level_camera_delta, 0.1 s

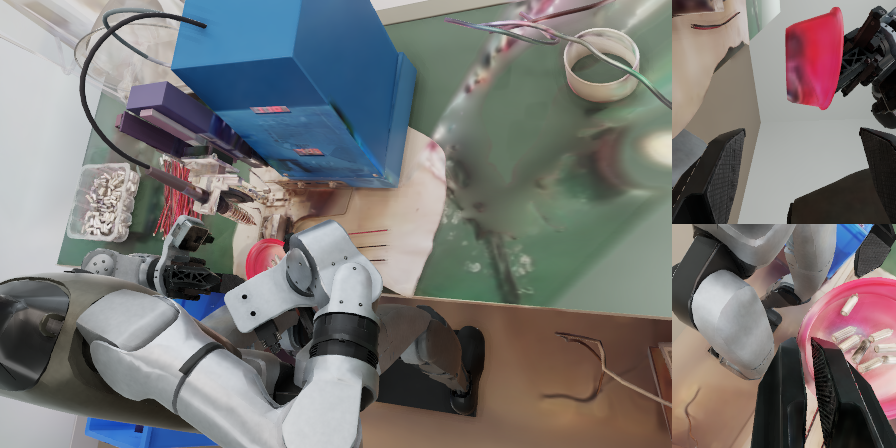R -385 623 117, -67 74 -10, -41 -25 88, 6. L -499 646 158, 99 2 -17, 1 -100 -6, 63. Camera 722, -44 85 28, 89 46 0

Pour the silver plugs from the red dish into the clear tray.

R495500498498496500494 L500499500500500499499
